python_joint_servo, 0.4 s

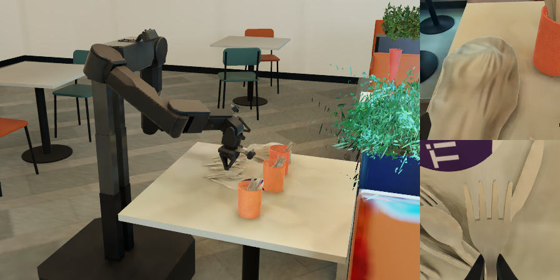R joints -63 12 89 -72 -97 -68 66, 452 -44 72, -16 2 -99, -13 -99 0, 9. L joints -4 -6 2 104 4 1 -32, 440 251 117, 92 5 -38, 4 -100 -2, 99. Camera 1003 -1722 833, -33 88 -34, 94 35 0
right.servo_j([-1.100, 0.204, 1.553, -1.265, -1.701, -1.180, 1.146])
right.gripper.move(0.009)
left.servo_j([-0.077, -0.097, 0.039, 1.822, 0.074, 0.017, -0.564])
left.gripper.move(0.099)

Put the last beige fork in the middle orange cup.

right.servo_j([-1.131, 0.222, 1.537, -1.346, -1.647, -1.213, 1.069])
right.gripper.move(0.004)
